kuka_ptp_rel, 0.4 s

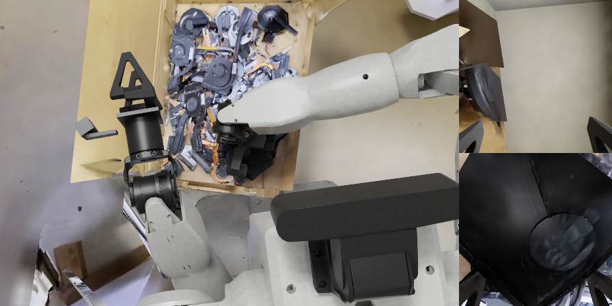R joints -63 -19 105 106 27 -23 90, 311 47 88, -8 -25 -96, 32 91 -26, 90. L joints -24 -9 8 -154 88 12 -40, 410 251 456, 100 5 -3, 4 -8 100, 89. Camera 178 121 1222, 9 -1 -100, -15 -99 0

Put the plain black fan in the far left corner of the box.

R: PTP_REL {A1 1.40, A2 -0.52, A3 -0.94, A4 0.57, A5 2.21, A6 0.19, A7 0.77}
R: GRIP(34.7)
